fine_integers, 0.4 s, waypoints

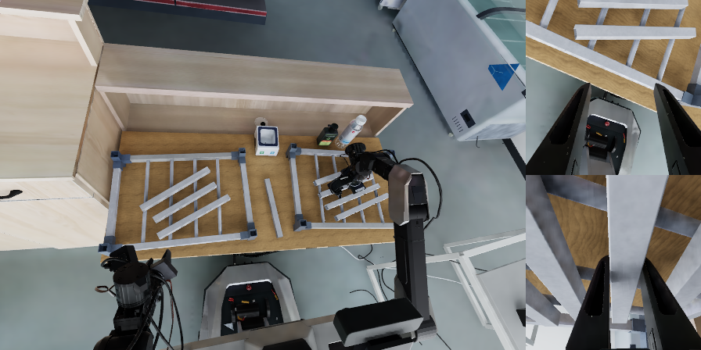R 475 -381 84, 6 -25 -97, 97 26 -1, 20. L 253 315 257, 69 -9 -71, 30 -87 39, 46. Camera 161 186 947, 39 -22 -89, -14 -97 18
47529,-38094,8417,17836,23259,-2428,1974,25301,31515,25667,26087,6328,10254,4559

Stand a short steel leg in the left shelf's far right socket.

46880,-35741,12466,18133,23757,-1579,0,29988,30724,22773,25910,8325,8178,4446
